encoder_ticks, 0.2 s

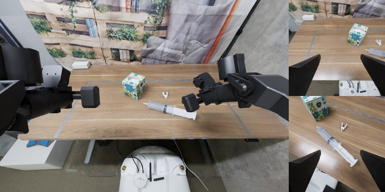R joints 3 90 78 -43 -15 -18, 405 -185 199, 55 29 -78, 44 -90 -2, 86. L joints 0 69 74 -44 -1 0, 352 252 290, 78 2 -63, 1 -100 -2, 86. Camera 95 23 554, 68 1 -73, 0 -100 -1
2079,3070,2940,1563,1878,1842,86,2045,2837,2895,1545,2035,2050,86

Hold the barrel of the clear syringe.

2113,3214,3052,1512,1837,1715,86,2045,2837,2895,1545,2035,2050,86
